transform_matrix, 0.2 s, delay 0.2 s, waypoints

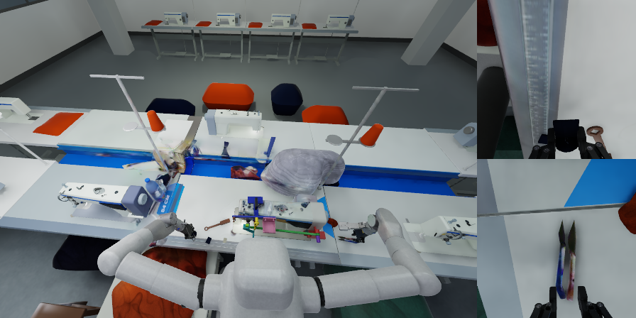R 282 -625 70, 0 0 -100, 99 -15 0, 25. L 313 358 52, -1 -34 -94, 100 -1 -1, 25. Camera -42 72 1210, 64 0 -77, -1 -100 -1
right matrix: 0.151 0.988 -0.002 0.282 0.988 -0.151 0.000 -0.625 0.000 -0.002 -1.000 0.070; gripper: 0.025
left matrix: 0.002 1.000 -0.013 0.313 0.940 -0.006 -0.342 0.358 -0.342 -0.012 -0.940 0.052; gripper: 0.025

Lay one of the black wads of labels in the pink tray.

right matrix: 0.149 0.989 -0.006 0.282 0.989 -0.149 -0.004 -0.625 -0.005 -0.005 -1.000 0.070
left matrix: 0.002 1.000 -0.004 0.316 0.939 -0.003 -0.343 0.358 -0.343 -0.003 -0.939 0.091; gripper: 0.005
